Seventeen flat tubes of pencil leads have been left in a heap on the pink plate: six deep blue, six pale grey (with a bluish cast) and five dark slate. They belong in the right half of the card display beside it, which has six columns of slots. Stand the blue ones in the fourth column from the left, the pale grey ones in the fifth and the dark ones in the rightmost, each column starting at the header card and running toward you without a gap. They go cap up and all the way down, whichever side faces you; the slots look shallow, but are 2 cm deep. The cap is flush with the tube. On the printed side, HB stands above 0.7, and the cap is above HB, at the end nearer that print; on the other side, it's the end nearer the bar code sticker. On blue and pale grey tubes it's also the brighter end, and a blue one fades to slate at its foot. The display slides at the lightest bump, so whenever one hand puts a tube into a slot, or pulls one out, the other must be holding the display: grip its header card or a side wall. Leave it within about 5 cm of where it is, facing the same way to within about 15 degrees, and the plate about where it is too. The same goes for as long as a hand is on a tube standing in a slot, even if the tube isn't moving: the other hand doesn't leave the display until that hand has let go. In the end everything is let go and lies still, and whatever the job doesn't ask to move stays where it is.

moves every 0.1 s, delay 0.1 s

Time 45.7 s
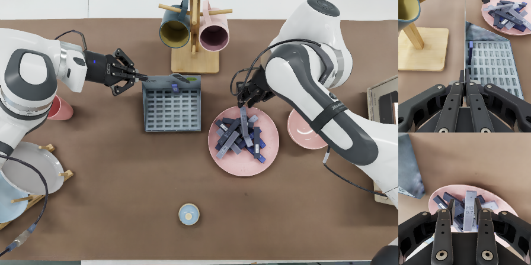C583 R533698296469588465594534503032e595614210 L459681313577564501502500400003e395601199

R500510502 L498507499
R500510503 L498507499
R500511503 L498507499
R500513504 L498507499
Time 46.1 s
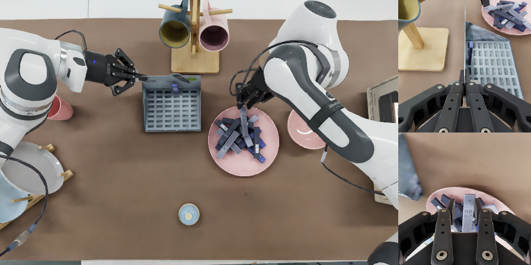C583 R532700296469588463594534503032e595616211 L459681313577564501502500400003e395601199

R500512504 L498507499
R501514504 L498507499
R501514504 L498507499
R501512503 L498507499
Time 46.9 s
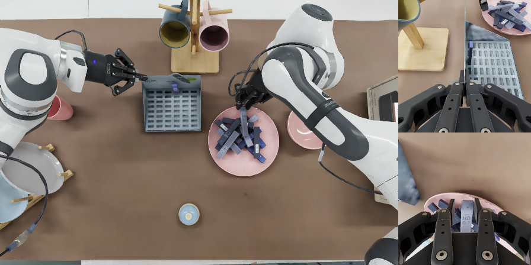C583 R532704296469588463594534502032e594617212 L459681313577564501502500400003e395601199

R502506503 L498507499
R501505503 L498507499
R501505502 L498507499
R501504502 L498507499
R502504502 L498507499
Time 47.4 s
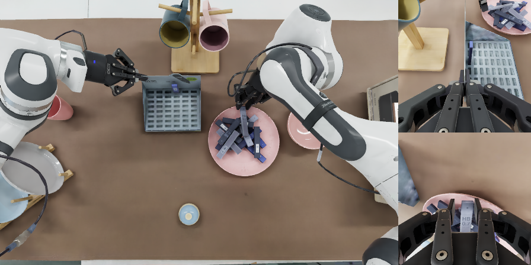C583 R532704296470588463594533502032e594617212 L459681313577564501502500400003e395601199

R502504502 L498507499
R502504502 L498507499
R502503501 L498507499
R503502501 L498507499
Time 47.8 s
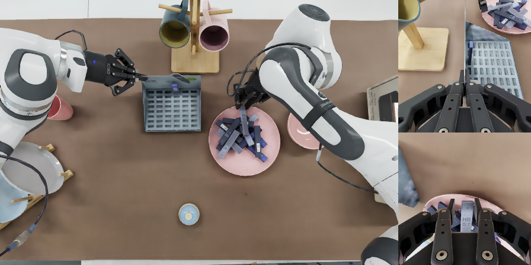C583 R532705297470588463594533503032e593618212 L459681313577564501502500400003e395601199

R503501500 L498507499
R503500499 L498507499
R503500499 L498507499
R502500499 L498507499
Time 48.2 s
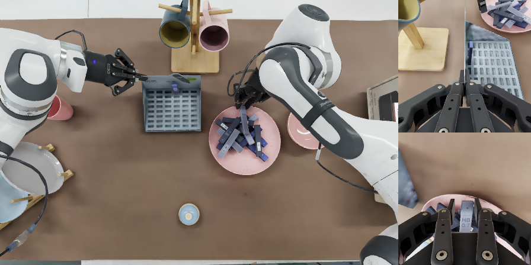C583 R532705297470588463594534503032e593618213 L459681313577564501502500400003e395601199

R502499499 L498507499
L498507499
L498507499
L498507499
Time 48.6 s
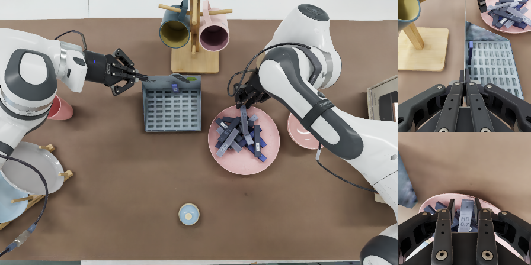C583 R532705297470588463594533503032e593618213 L459681313577564501502500400003e395601199

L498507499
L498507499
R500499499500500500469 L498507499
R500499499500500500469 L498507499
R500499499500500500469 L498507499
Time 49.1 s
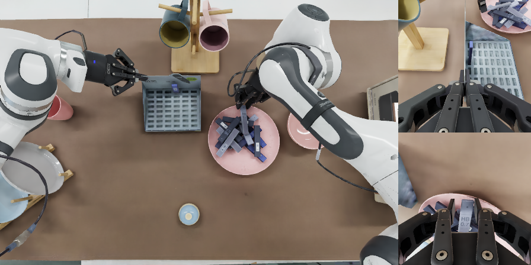C583 R533705297471588464594533504025e593618213 L459681313577564501502500400003e395601199

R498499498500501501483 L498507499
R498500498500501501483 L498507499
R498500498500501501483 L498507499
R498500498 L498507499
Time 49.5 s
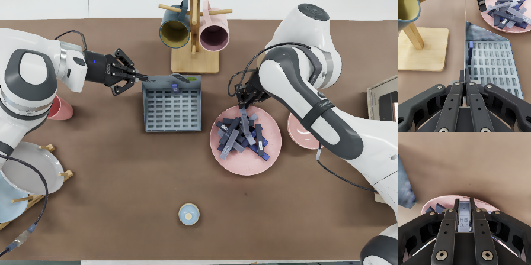C583 R533705297471589464595532504018e593618213 L459681313577564501502500400003e395601199

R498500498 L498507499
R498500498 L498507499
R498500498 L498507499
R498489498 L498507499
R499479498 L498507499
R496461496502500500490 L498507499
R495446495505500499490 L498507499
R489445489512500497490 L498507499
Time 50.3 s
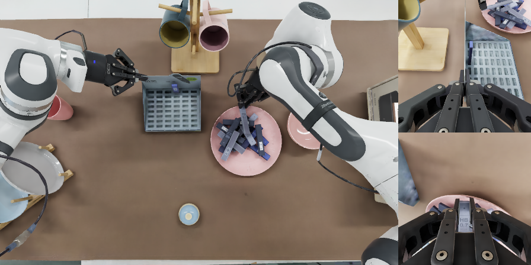C583 R532702297471589465594533505018e593616211 L459681313577564501502500400003e395601199

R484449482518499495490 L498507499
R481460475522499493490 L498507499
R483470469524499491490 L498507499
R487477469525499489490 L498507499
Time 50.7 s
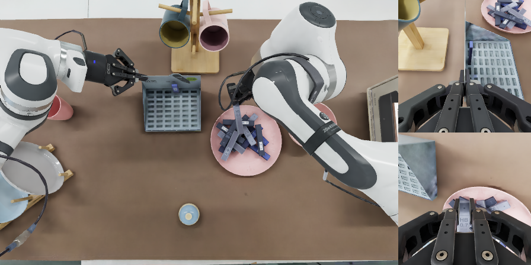C583 R524689296472594481594531513018e592604202 L459681313577564501502500400003e395601199

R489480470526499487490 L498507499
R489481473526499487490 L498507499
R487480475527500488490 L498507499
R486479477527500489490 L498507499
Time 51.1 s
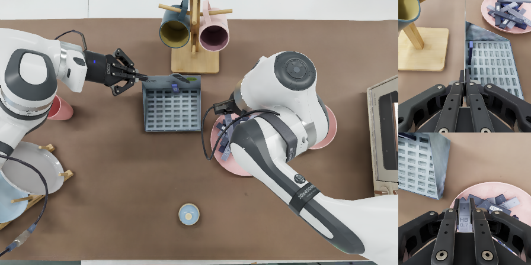C583 R518686289481598505596518522018e589591186 L459681313577564501502500400003e395601199

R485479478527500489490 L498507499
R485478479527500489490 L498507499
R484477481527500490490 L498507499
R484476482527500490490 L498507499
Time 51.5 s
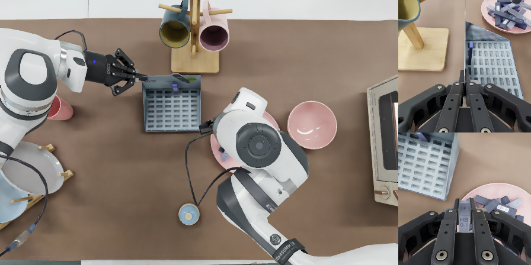C583 R511684282490595531596501527018e586585174 L459681313577564501502500400003e395601199

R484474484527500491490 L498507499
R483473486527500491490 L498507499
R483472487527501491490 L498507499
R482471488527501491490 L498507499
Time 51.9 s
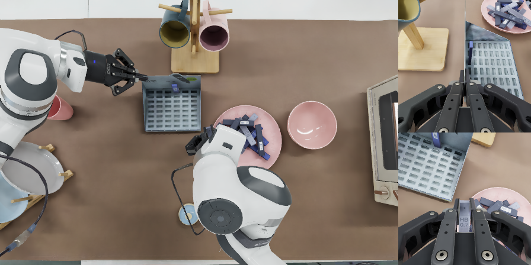C583 R504682275499584554594483529018e584583167 L459681313577564501502500400003e395601199

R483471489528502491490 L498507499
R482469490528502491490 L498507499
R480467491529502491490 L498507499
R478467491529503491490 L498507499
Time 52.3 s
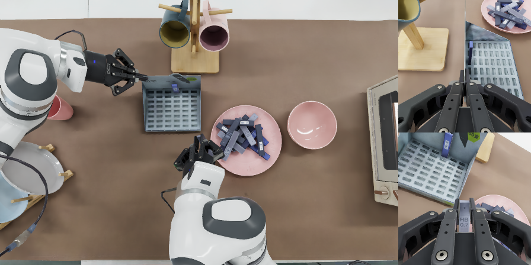C583 R498680269505569572590466526018e581583164 L459681313577564501502500400003e395601199

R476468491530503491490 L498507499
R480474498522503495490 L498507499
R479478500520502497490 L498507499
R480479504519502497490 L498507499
